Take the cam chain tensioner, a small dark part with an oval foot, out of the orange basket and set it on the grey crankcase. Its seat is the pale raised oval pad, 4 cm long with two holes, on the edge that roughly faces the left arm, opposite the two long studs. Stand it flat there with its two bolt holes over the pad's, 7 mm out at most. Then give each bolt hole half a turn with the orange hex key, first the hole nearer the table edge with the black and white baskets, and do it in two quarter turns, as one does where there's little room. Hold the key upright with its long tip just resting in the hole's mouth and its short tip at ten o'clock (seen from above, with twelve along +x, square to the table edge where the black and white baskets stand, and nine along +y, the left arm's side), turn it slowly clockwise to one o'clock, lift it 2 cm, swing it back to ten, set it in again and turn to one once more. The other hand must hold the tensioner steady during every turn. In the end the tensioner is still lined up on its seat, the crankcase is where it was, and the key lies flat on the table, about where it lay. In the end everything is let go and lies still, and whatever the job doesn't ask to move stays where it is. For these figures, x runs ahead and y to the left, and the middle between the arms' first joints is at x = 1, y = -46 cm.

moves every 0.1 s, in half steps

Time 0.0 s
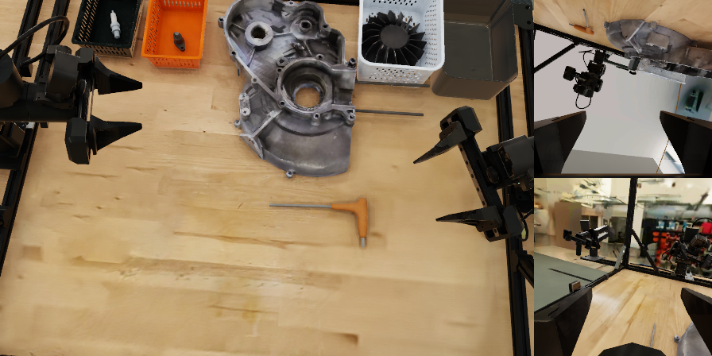C571 R558663301405496471471490595080 L457673336598519506489528595080

R471492539498512482500 L506514542502500524500
R442486577499526462500 L511530583502502548500
R428478598496532456500 L513536603503504558500
R428480596496530454500 L515536601503504558500
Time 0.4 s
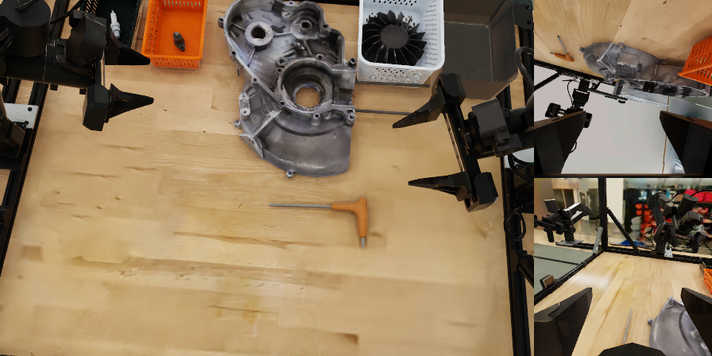C571 R550660313402515484483496599080 L459677349590543505484524596080

R428488598494532452500 L515536603503502558500
R428484594494530452500 L513536603503502558500
R428486598494532452500 L511536605505502558500
R430482598494532454500 L513534605505502558500
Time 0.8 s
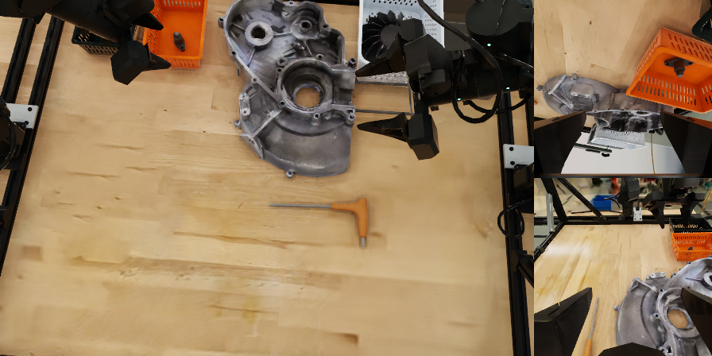C571 R534658335414551505507503600080 L461685372562578505477512597080

R432484596492532455500 L511536605503502560500
R432484598492532455500 L511534603503502560500
R432484598490530453500 L507520564503502536500
R432484596490530455500 L502506520501500512500
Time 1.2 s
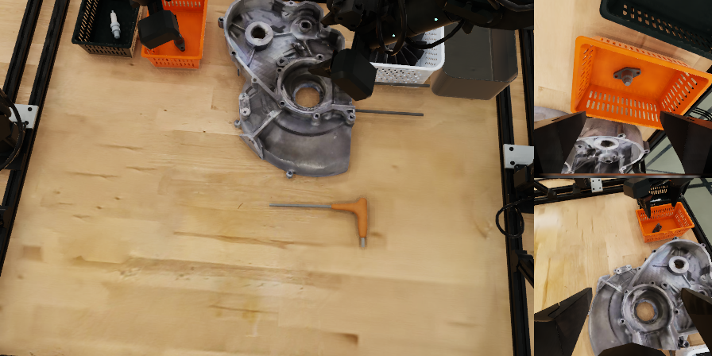C571 R521654355437576517528502596080 L462690388534594506476502597080

R432484594488530455500
R437484586488528459500
R463490557494518472500
R486498523497508488500
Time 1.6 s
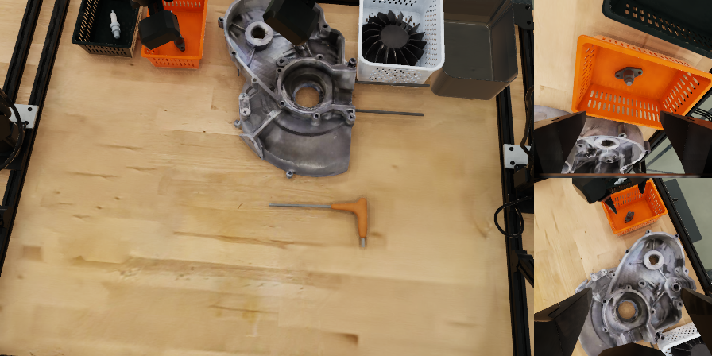C571 R512652369460589520543499590080 L462691388534594506476503597080

R496502504
R498502500
hold
hold
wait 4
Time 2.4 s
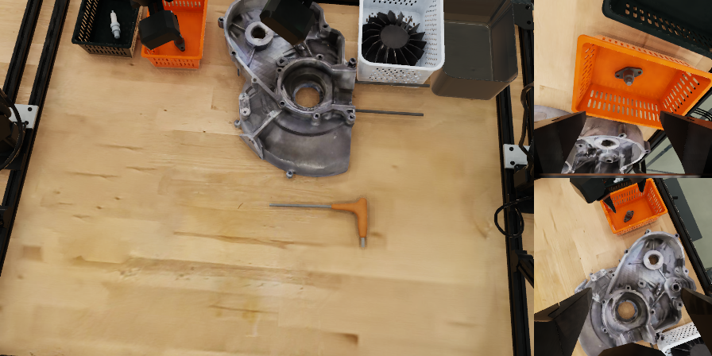C571 R511652369461590520543499590080 L462690388534594506476503597080

L498506504500494500485
L499510506500488500485
L497514508500484500475
L497512508500484500483
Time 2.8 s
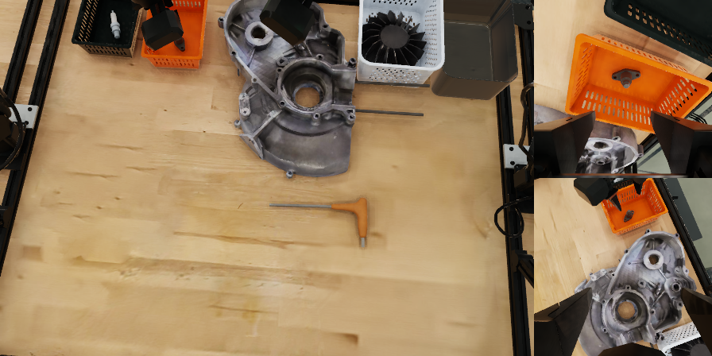C571 R511652369461590520543499590080 L462692389534594509468503595055

L497516506500486500475
L497518506500486500483
L496532504500490500486
L498542504500492500494
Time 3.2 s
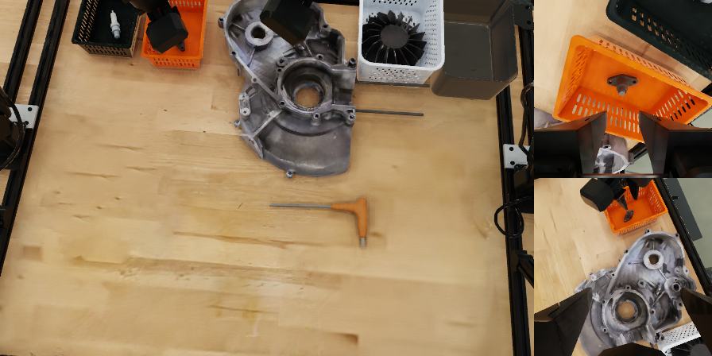C571 R511652369461590520543499590080 L462697390533594512460503592032

L498554500
L500558500
L500550500
L500542500
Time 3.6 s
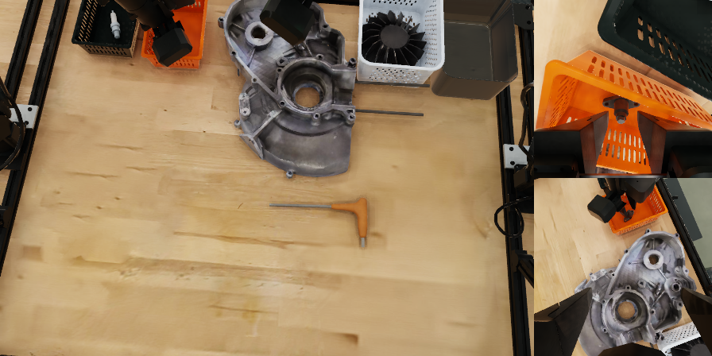C571 R511652369461590520543499590080 L462706390533594512459503591030

L500522500500502500470
L498508500500502500470
L498502500498500500483
L498502498498500500485
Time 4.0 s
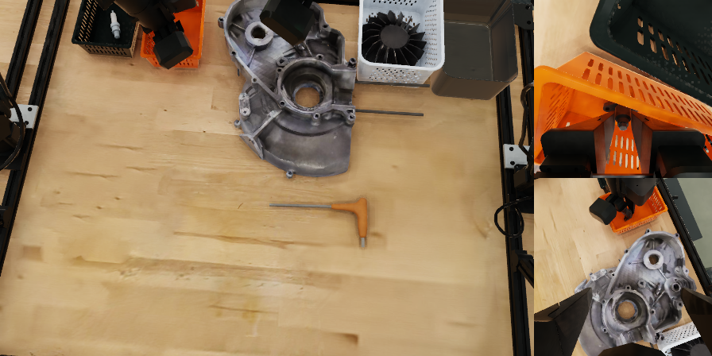C571 R511652369461590520543499590080 L462709391533593512459503591016

L500502498500500500485
L498502498500500502485
hold
hold
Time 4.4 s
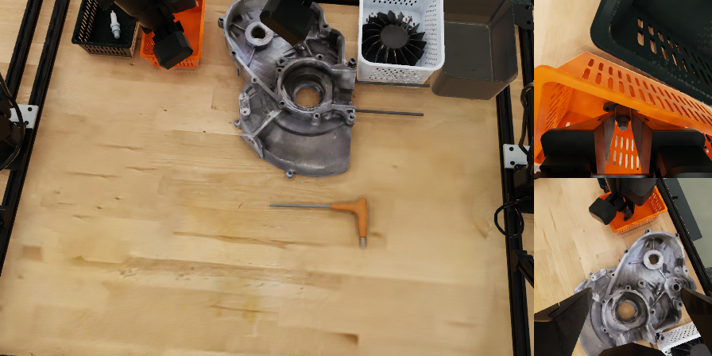C571 R511652369461590520543499590080 L462709390533594512459503591016

hold
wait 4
R511530461502504504500 L500460498
R523558420505508510500 L500418500
R527576397505512512500 L511406491500504498490
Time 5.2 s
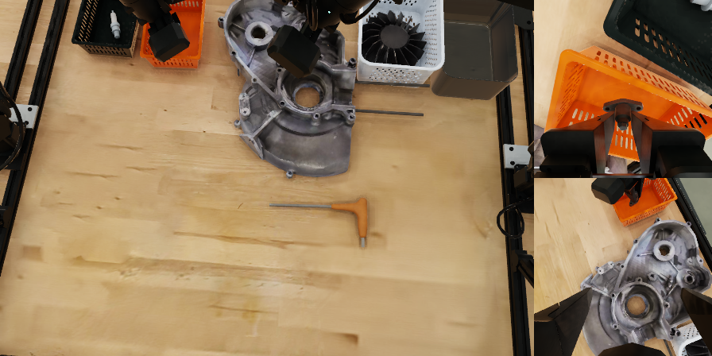C571 R514660358458588523546498589080 L461700390532594511459503591016

R528570401505512512500 L522416480502506496490
R530568403505512512500 L538442457502512498490
R530570401505512512500 L551458441502514498490
R530570401505512512500 L566478424502518498490
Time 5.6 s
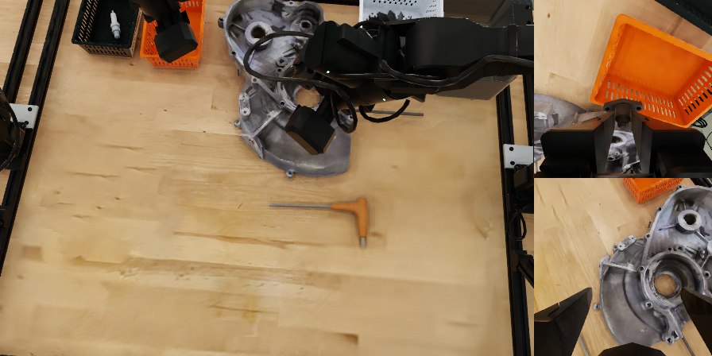C571 R520674338454583531553498585080 L469690380533594509467503595016

R530570401505510512500 L573490414500522498490
R519542442503506508500 L576496407500524498490
R504512482 L577496409500524498490
R498496504 L573502418502520498490
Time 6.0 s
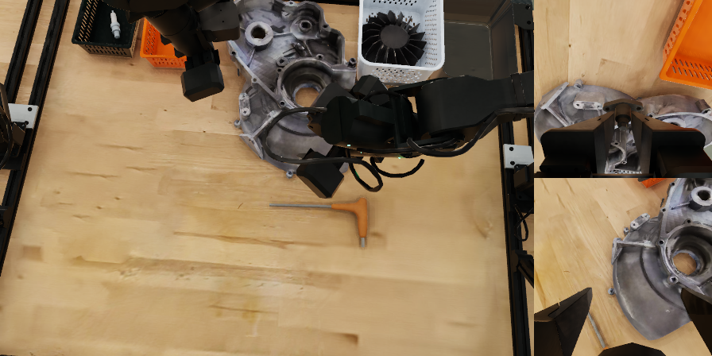C571 R524681329452581535557498582080 L483690362534594502484504599016

L568508426502518498490
L556518445500512500490
L547524460500508498490
L527514484
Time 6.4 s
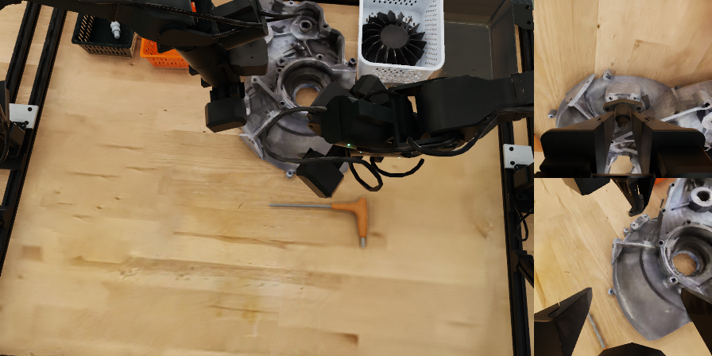C571 R523680329452580535557498582080 L492695352534594500491503600016

L512502495
L504496502
L504494502
L504494502
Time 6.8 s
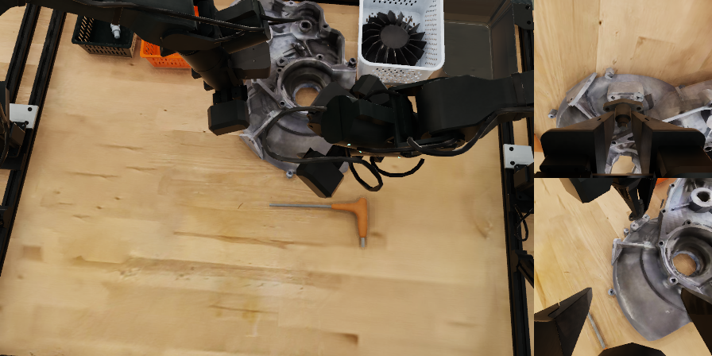C571 R523680329452580535557498582080 L493695352534594500491503600016

L504494502
L502496500
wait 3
L502504500
L502508502500502500490
L502510502500504500490
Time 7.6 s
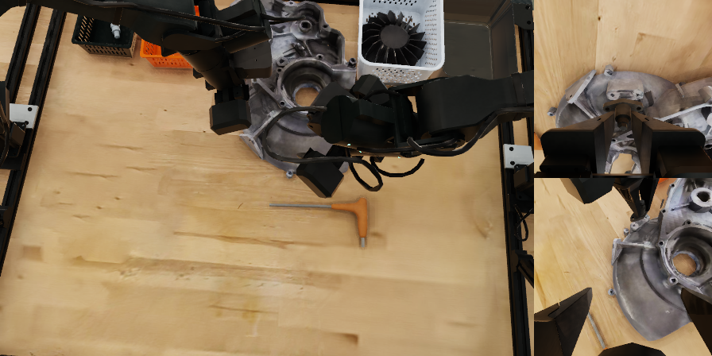C571 R523680329452580535557498582080 L494695352535594500491503600016

L500508502
L498510502500504502490
L500510500
L502510500
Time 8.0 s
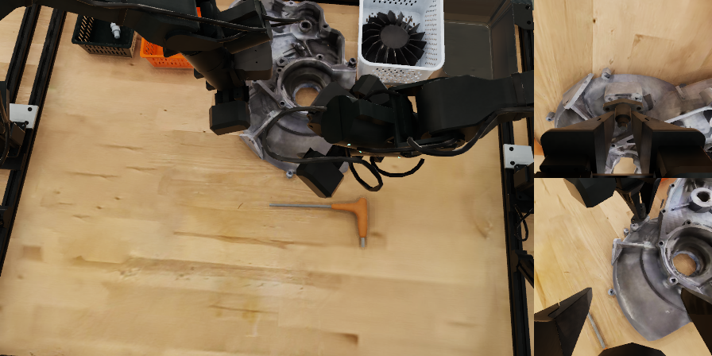C571 R523680329452580535557498582080 L494697352534594500494503600016

L500510502
L500510502
L498510500
L498510498
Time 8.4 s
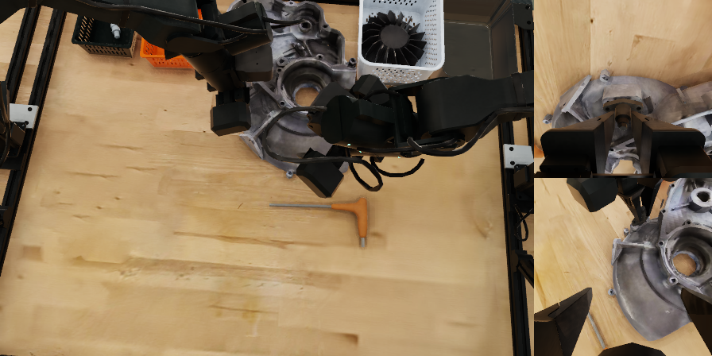C571 R523680329452580535557498582080 L494699353535594500494503600016

L500510498
L500512498
L498508500
hold
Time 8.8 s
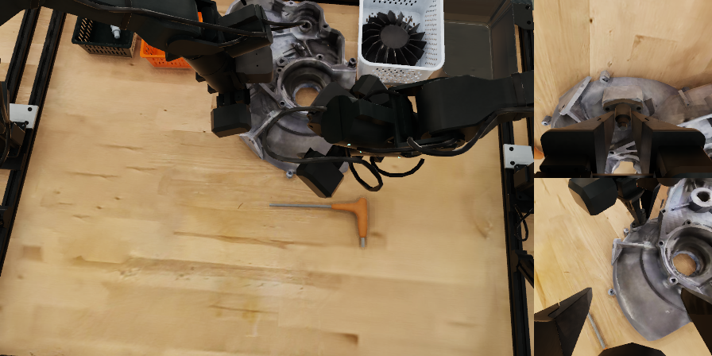C571 R523680329452580535557498582080 L494700353535594500494503600016

L500500500
L500500500
hold
hold
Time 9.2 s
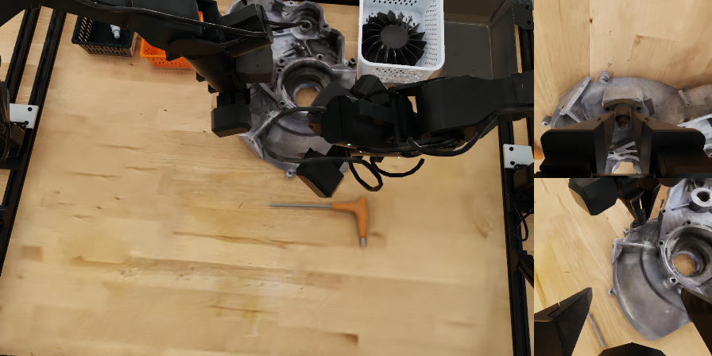C571 R523680329452580535557498582080 L494700353535594500494503600016

hold
R537496461491502487500 L500500500500500498514
R574492425480504474500 L500498500
R592488406475504468500 L498498500501500490509
R593488410475506468500 L500494500502500480500
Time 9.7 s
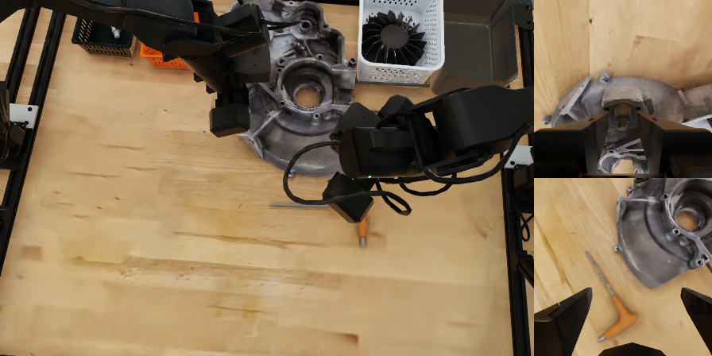C571 R537678315467591526558498581080 L494699353539592500494503600027

R591486408475504470500 L500494500503498462500
R593488408473504468500 L502490500504498450500
R591486408473506470500 L502490500505498443500
R591486408473506470500 L502488500505498443500
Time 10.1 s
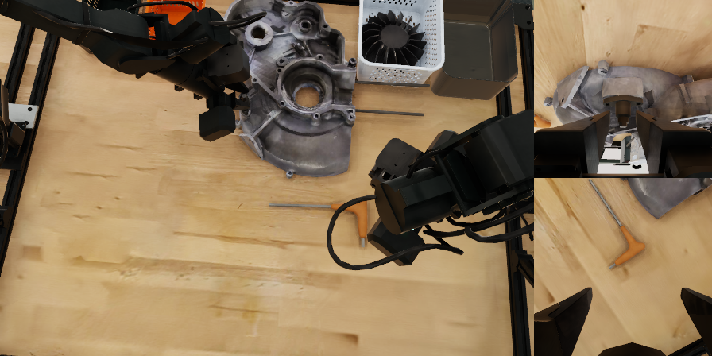C571 R556675297488599511561499579080 L495699353567574503494502600027

R591486408475506468500 L500488500503498444500
R591486408475504468500 L498488500503498444500
R592486406475504468500 L498486498505498443500
R592488406473506468500 L498486500505498445500
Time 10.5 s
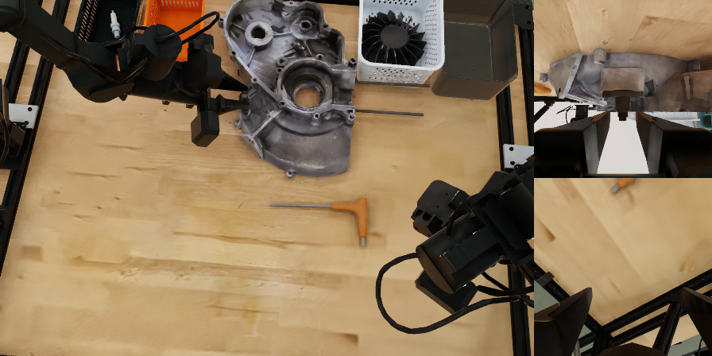C571 R572672280507600497564498577080 L496697353588547506493501600027

R556492445484504481500 L500490500503500466500
R517496483496502494500 L498496500501500488500
hold
hold
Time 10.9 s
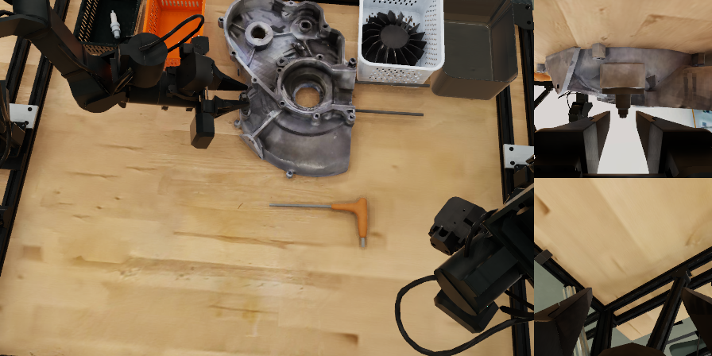C571 R578671273515598490565498576080 L496696353594533506493501600027

hold
hold
R468526527492522505495 L498500500500500500473
R437554558489544511495 L500500498500500500473
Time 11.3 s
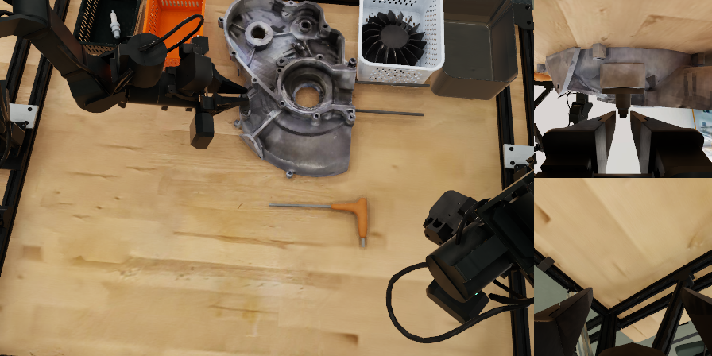C571 R575674277512598486572501569078 L496696353594533506493501600013

R420566571487554513492 L500498500500500500486
R420564569485554513494 L500498500500500500491
R422564569485554513491 L500500500500500500491
R420564571485554513494 L500500500500500500491
